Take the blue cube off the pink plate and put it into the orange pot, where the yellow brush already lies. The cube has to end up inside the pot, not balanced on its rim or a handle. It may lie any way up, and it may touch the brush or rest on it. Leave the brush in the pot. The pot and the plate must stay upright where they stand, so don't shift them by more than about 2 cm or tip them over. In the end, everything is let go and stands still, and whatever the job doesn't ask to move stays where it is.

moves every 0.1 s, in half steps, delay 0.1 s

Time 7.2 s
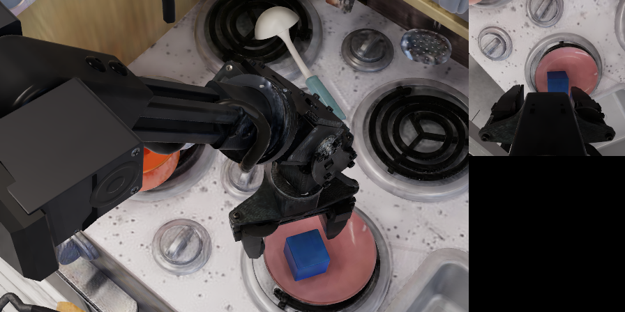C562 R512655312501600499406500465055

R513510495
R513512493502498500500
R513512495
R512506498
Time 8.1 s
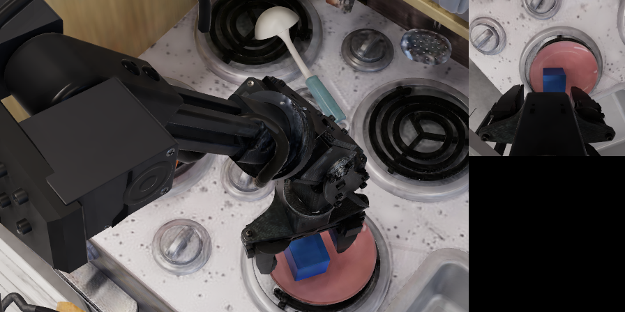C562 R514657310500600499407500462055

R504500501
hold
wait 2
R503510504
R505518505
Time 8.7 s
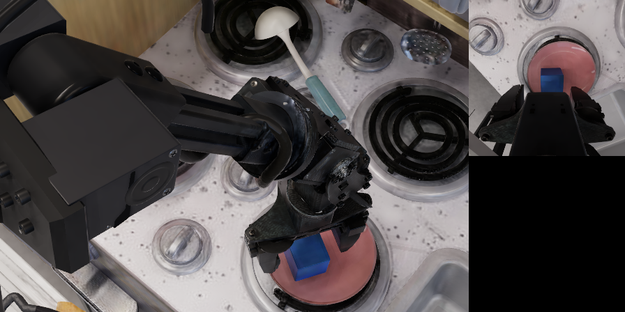C562 R515658310501600500407501462055

R502520502
R500516502
R500510502
R498510500
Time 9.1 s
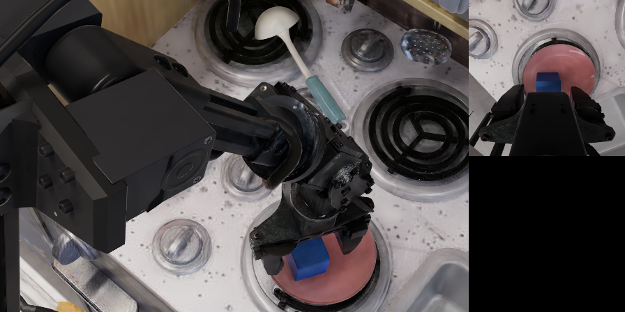C562 R516661311501600500407501462055

R498512500
R498516498
R498514498
R496508499
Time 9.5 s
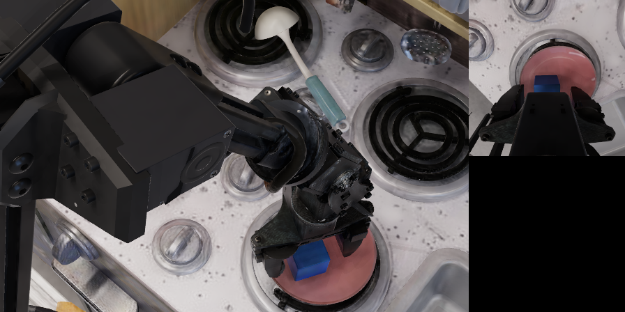C562 R516663311501600500407501462055

hold
hold
hold
R498502500498498500460
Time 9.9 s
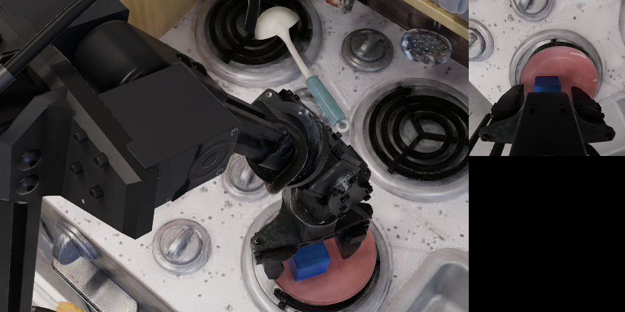C562 R516664311501600500407501462055

R498506498498498500460
R498504500500498500460
R498502500500500500471
R500502500500500500471
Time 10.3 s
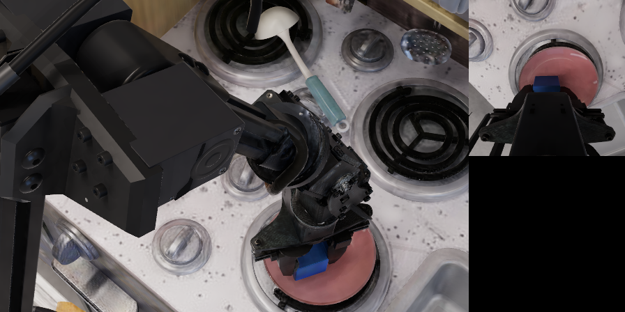C562 R516664311501600500407501462029

R500500500500500500471
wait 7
R498486500
R496472501
R481456510500504500490
R471440520500508498490
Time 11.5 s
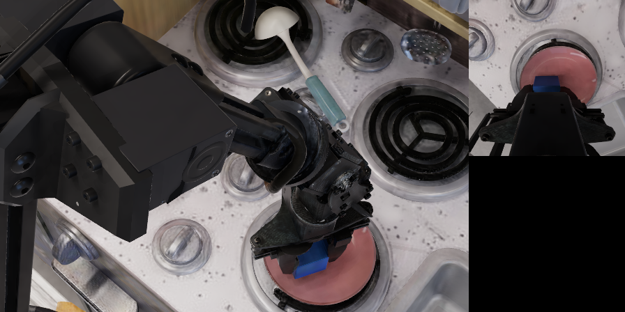C562 R516662311501600500407501463029

R459444530500508498490
R448454536502506498490
R448462534502506498490
R443472533500506500490
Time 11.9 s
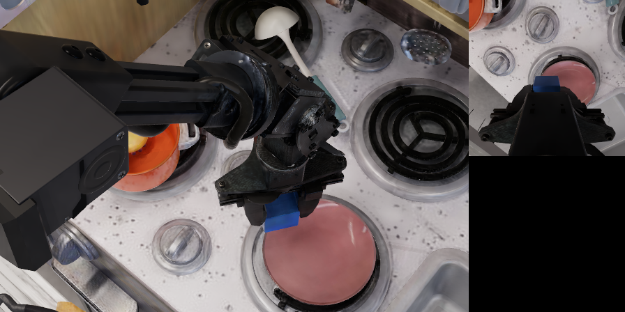C562 R508652318502600502404502472029

R440478536498506500490
R439480534498504500490
R440486538500504500490
R438490538500506498490
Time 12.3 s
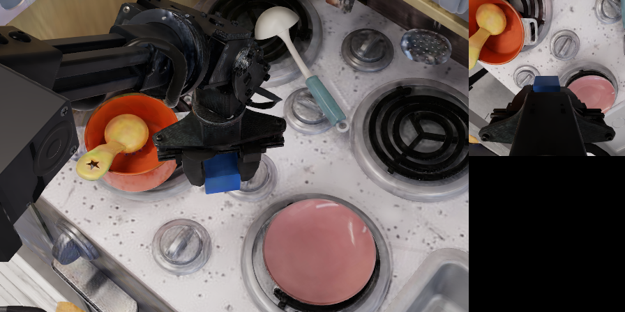C562 R496649324500600500402500479029

R442492538500504498490
R464494523
R473500517500502500490
R471504518
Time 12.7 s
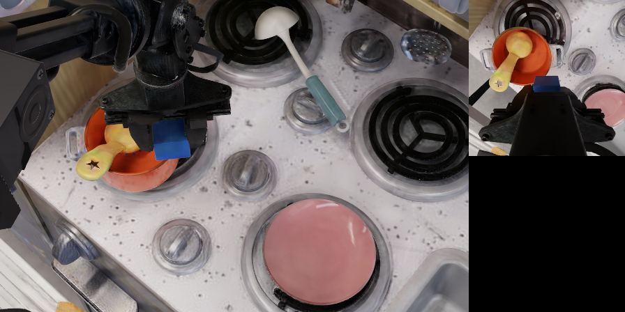C562 R487647330500600501401501483029

R469506518500502498490
R472504515500502498490
R482502512
R487504509500502500490
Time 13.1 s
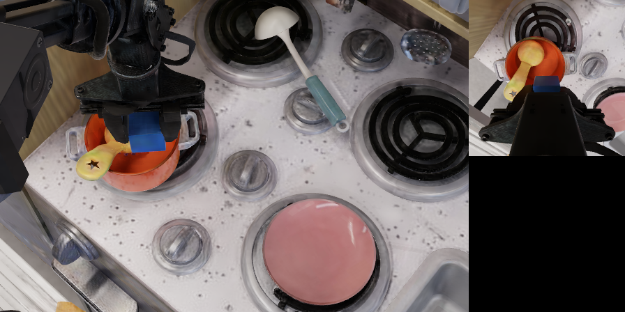C562 R481649333500600500401500487029

R489508508
R489508508
R489508508500502500490
R489508508
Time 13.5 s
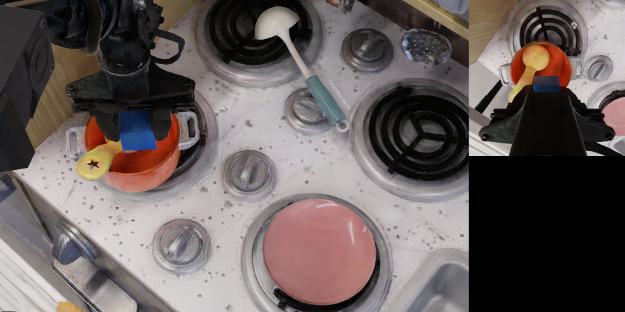C562 R479651334500600499401500488029

R493504505
R495500505
R499498504
hold
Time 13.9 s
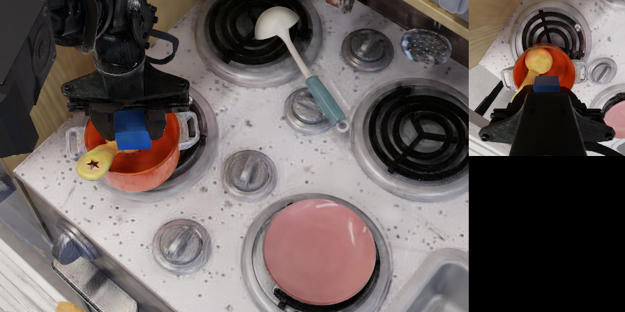C562 R478652335500600499401500488029

hold
hold
R501508506
R501516508
R503518506
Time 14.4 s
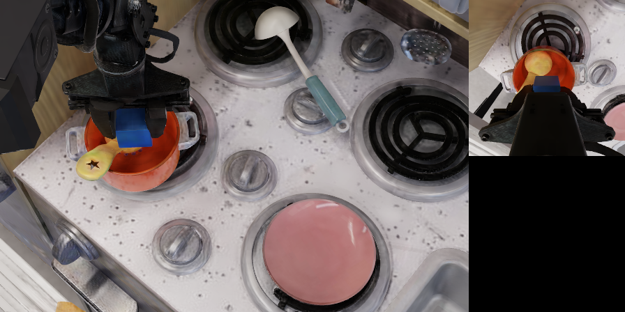C562 R478653335500600500401500488029

R503516504
R502514502
R502514502
R502514502
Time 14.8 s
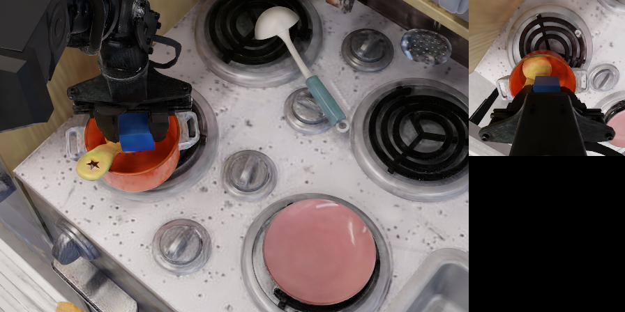C562 R479656336500600500401500488029

R502512500
R502506500
hold
hold
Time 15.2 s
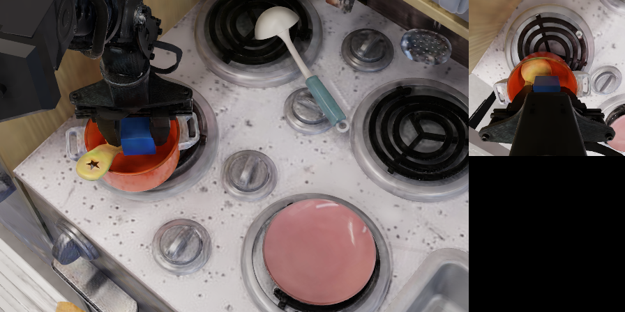C562 R479658337500600499401500488029

hold
R502500500500502500514
R502500500500502500509
R500500500500500500507
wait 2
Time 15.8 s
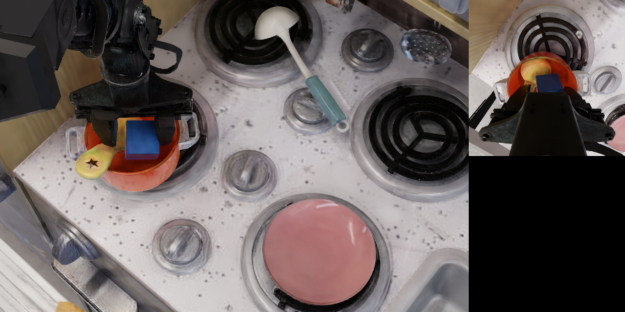C562 R479658337500600499401500488038

hold
R500486500
R500474500
R502454498
R502436498
R509434496
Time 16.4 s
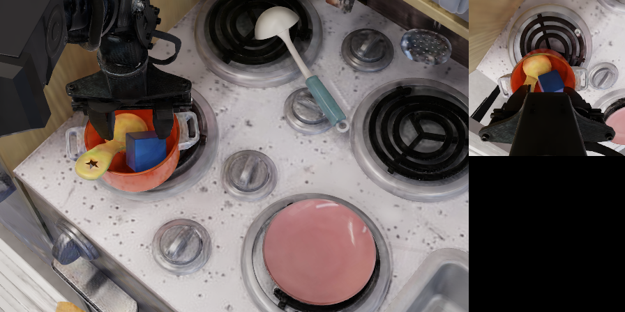C562 R479652336500600499401499488038

R518436488
R515460491
R508484499
R502496498
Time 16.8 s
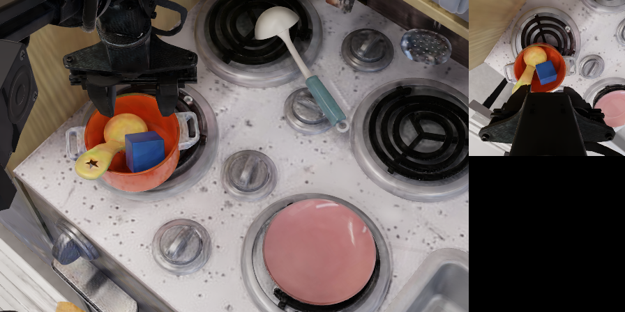C562 R480643335500600501401500490038

R501498496
R502496498
R502498498
hold
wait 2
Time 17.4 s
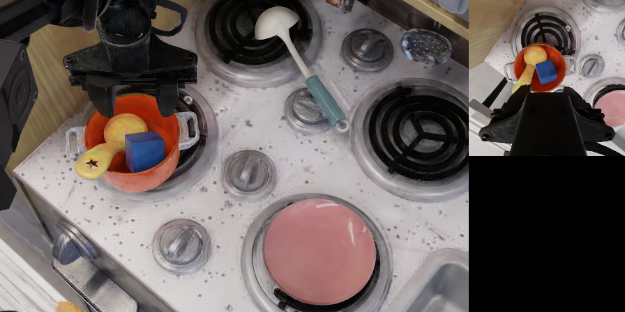C562 R480643335500600500401500489038

hold
hold
hold
hold
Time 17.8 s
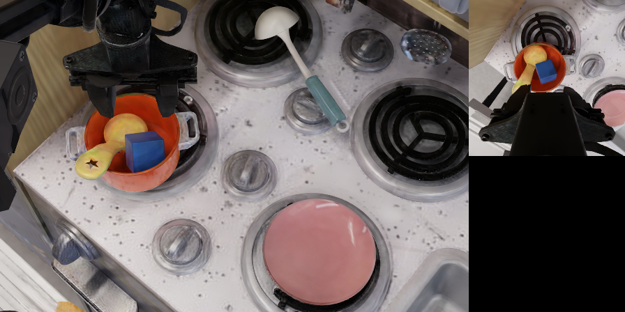C562 R480643335500600500401500489038

hold
hold
hold
hold
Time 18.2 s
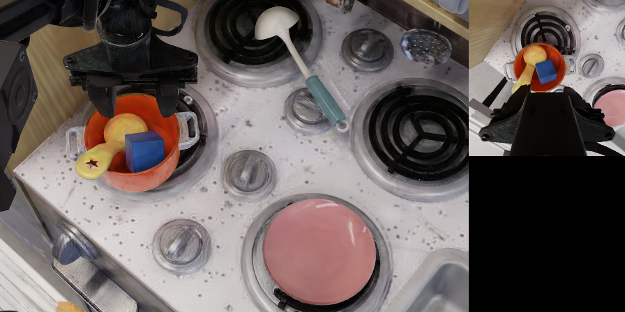C562 R480643335500600500401500489038

hold
hold
hold
hold
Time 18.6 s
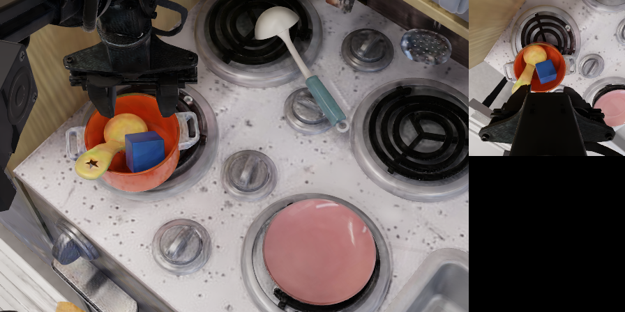C562 R480643335500600500401500489038

done
